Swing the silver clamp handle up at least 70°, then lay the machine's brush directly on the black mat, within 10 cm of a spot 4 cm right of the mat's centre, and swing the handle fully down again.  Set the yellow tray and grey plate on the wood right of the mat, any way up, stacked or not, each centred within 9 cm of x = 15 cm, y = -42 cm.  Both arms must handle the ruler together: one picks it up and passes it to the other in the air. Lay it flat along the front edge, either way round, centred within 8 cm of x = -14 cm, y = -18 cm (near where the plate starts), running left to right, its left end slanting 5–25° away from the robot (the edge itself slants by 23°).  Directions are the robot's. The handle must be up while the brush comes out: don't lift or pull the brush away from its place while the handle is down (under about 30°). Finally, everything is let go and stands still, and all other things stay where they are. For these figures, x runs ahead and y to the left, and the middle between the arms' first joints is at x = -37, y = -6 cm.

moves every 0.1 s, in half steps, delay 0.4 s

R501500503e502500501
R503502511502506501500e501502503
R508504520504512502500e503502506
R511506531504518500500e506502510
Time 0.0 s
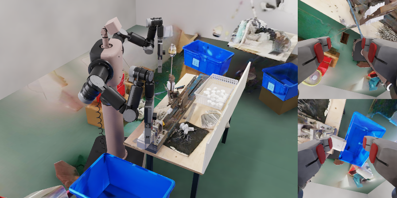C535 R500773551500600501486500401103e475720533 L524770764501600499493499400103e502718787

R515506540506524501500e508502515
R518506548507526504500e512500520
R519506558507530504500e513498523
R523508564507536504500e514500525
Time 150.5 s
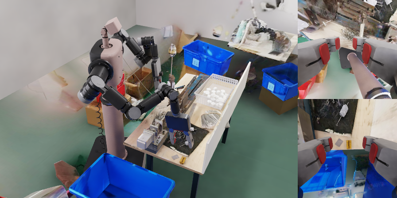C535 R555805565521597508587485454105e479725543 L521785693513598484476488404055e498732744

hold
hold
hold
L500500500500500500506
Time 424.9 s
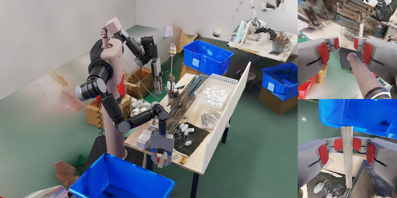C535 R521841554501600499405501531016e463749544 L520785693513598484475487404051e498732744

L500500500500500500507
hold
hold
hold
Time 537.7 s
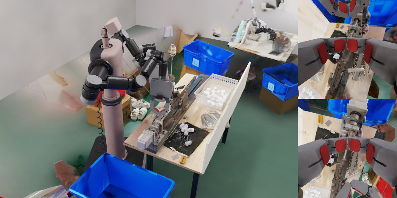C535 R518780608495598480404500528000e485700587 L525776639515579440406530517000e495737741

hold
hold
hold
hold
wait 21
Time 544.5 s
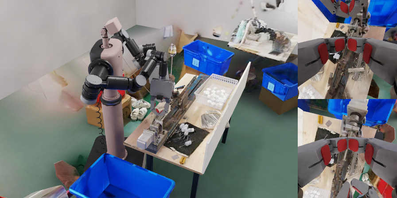C535 R518780608494598480404500528000e485700587 L525776639515579440406530517002e495737741

hold
hold
hold
hold
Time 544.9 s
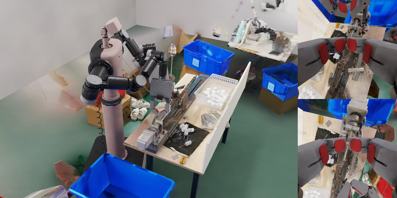C535 R518780608494598480404500528000e485700587 L525776639515579440406530517002e495737741

hold
hold
hold
hold
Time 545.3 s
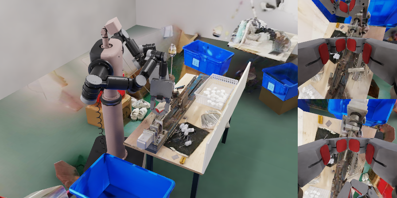C535 R518780608494598480404500528000e485700587 L525776639515579440406530517002e495737741

hold
hold
hold
hold
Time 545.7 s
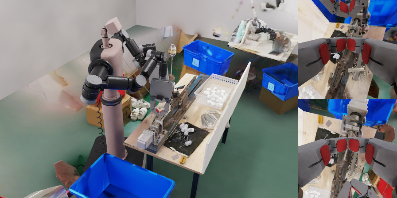C535 R518780608494598480404500528000e485700587 L525776639515579440406530517002e495737741

hold
hold
hold
R498500499500500500514
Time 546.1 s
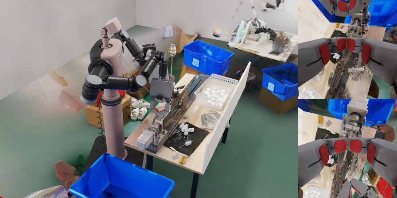C535 R518780608494598480404500528000e485700587 L525776639515579440406530517000e495737741

R500500500500500500507
hold
hold
R498500499500500500505
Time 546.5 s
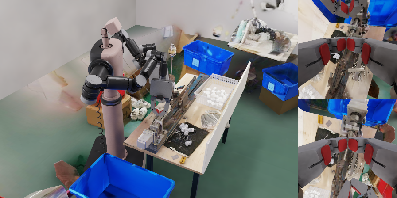C535 R518780608494598480404500528006e485700587 L525776639515579440406530517000e495737741

hold
R500500500500500500507
hold
hold
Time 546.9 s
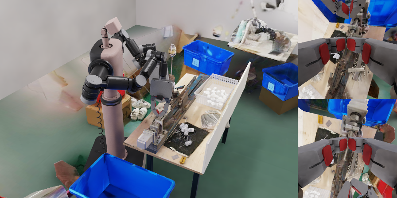C535 R518780608494598480404500528004e485700587 L525776639515579440406530517000e495737741

R500500500500500500506
hold
R500500500500500500505
hold
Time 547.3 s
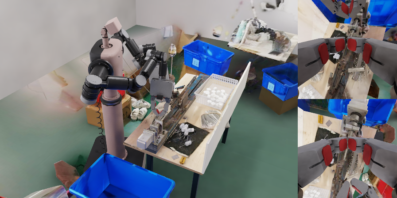C535 R518780608495598480404500527005e485700587 L525776639515579440406530517001e495737741

hold
R500500500500500500505
hold
R500500500500500500505
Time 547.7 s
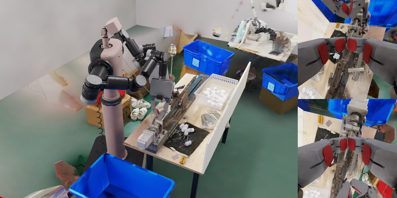C535 R518780608495598480404500527003e485700587 L525776639515579440406530517002e495737741

hold
R500500500500500500505
hold
hold
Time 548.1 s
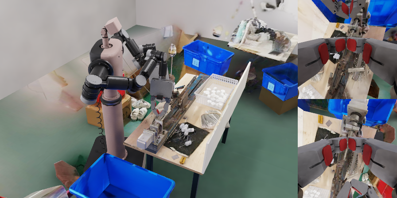C535 R518780608495598480404500527005e485700587 L525776639515579440406530517001e495737741

R500500500500500500507
hold
hold
hold
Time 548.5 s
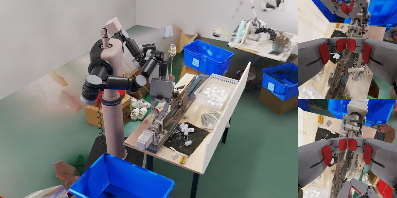C535 R518780608495598480404500527004e485700587 L525776639515579440406530517002e495737741

hold
hold
hold
hold
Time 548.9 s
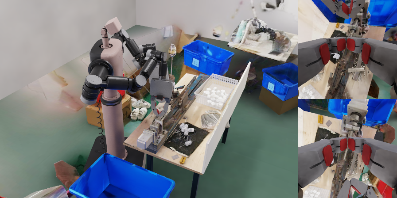C535 R518780608495598480404500527004e485700587 L525776639515579440406530517000e495737741

hold
hold
hold
hold
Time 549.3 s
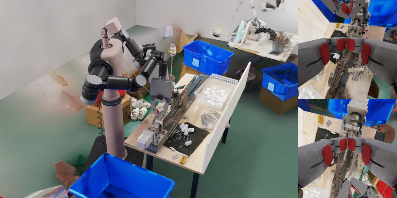C535 R518780608495598480404500527005e485700587 L525776639515579440406530517000e495737741

hold
hold
hold
hold
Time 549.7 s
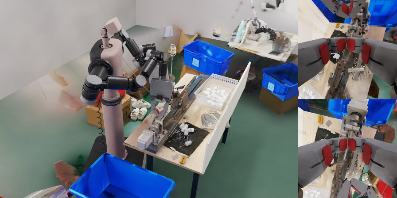C535 R518780608495598480404500527006e485700587 L525776639515579440406530517000e495737741

hold
hold
hold
hold
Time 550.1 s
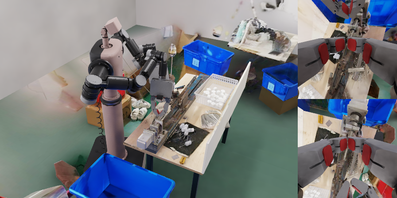C535 R518780608495598480404500527004e485700587 L525776639515579440406530517000e495737741

hold
hold
hold
hold
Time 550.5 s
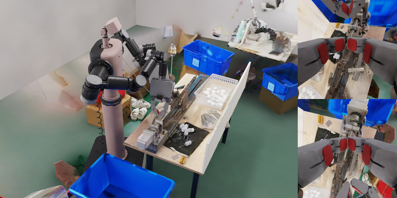C535 R518780608495598480404500527005e485700587 L525776639515579440406530517002e495737741

hold
L500500500500500500514
L500500500500500500507
hold
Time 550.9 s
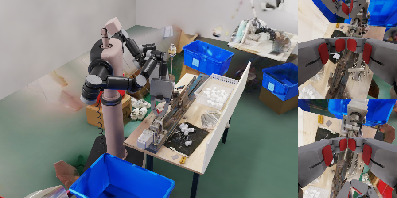C535 R518780608495598480404500527006e485700587 L525776639515579440406530517002e495737741

L500500500500500500506
L500502500500500500507
hold
L500500500500500500505
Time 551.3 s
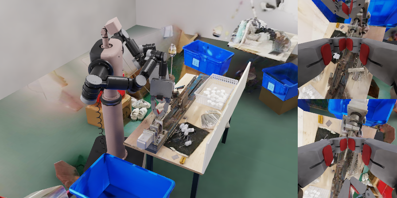C535 R518780608495598480404500527004e485700587 L525776639515579440406531517000e495737741

L500500500500500500505
L500500500500500500506
L500500500500500500505
hold
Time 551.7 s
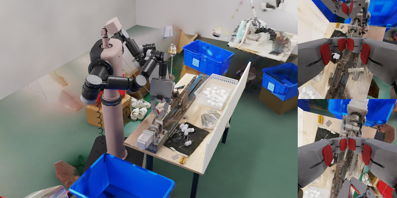C535 R518780608495598480404500527005e485700587 L525776639515579440406531517005e495737741

hold
L500500500500500500505
L500500500500500500505
L500500500500500500507
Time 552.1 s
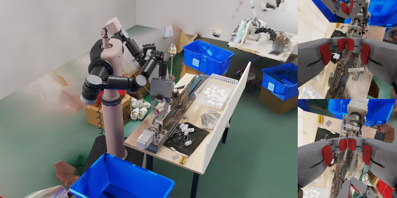C535 R518780608495598480404500527006e485700587 L525776639515579440406531517005e495737741

L500500500500500500506
hold
L500500500500500500507
L500500500500500500505
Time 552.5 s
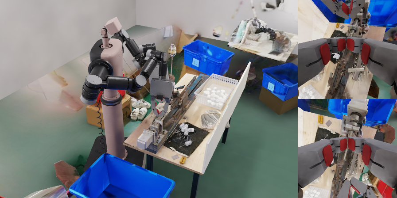C535 R518780608495598480404500527004e485700587 L525776639515579440406531517006e495737741

L500500500500500500505
L500500500500500500506
L500500500500500500506
L500500500500500500505
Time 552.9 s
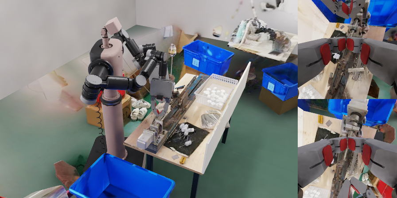C535 R518780608495598480404500527005e485700587 L525776639515579440406531517005e495737741

hold
L498500499500500500505
L500500500500500500506
L500500500500500500507
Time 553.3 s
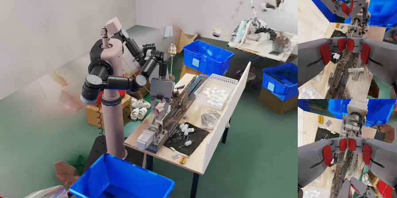C535 R518780608495598480404500527006e485700587 L525776639515579440406531517005e495737741

L500500500500500500505
hold
L500500500500500500506
hold
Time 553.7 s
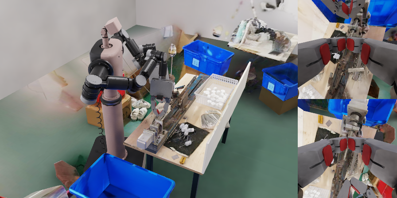C535 R518780608495598480404500527004e485700587 L525776639515579440406531517006e495737741

L500500500500500500506
L500500500500500500506
hold
L500500500500500500507
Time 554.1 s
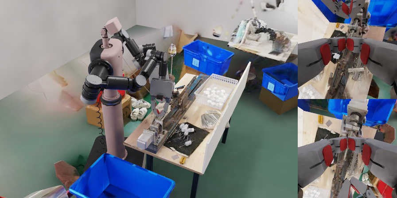C535 R518780608495598480404500527005e485700587 L525776639515579440406531517003e495737741

L500500500500500500505
L500500500500500500506
hold
hold
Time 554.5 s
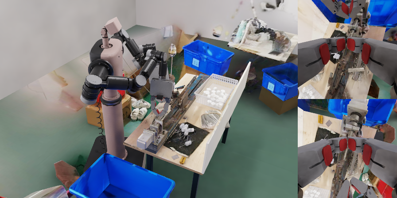C535 R518780608495598480404500527006e485700587 L525776639515579440406531517005e495737741

L500500500500500500506
hold
L500500500500500500506
L500500500500500500505
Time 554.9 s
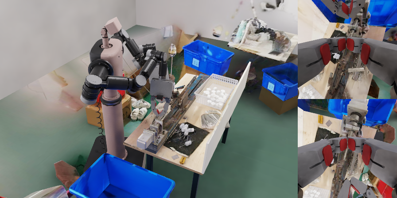C535 R518780608495598480404500527005e485700587 L525776639515579440406531517006e495737741

L500500500500500500505
L500500500500500500506
hold
L500500500500500500507
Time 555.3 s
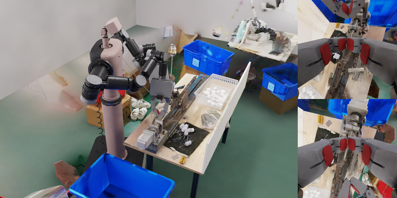C535 R518780608495598480404500527005e485700587 L525776639515579440406531517004e495737741

hold
L500500500500500500505
L500500500500500500506
L500500500500500500505
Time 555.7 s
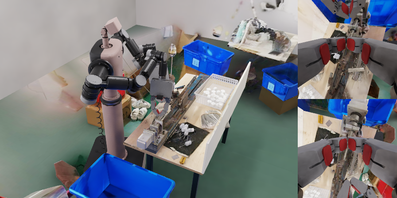C535 R518780608495598480404500527006e485700587 L525776639515579440406531517006e495737741

hold
L500500500500500500505
L500500500500500500506
L500500500500500500505
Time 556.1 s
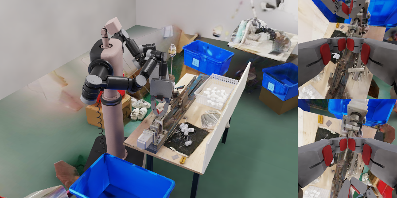C535 R518780608495598480404500527005e485700587 L525776639515579440406531517006e495737741

L500500500500500500507
hold
L500500500500500500506
L500500500500500500505
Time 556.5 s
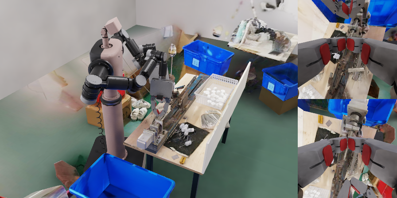C535 R518780608495598480404500527004e485700587 L525776639515579440406531517006e495737741

L500500500500500500506
L500500500500500500505
hold
L500500500500500500505
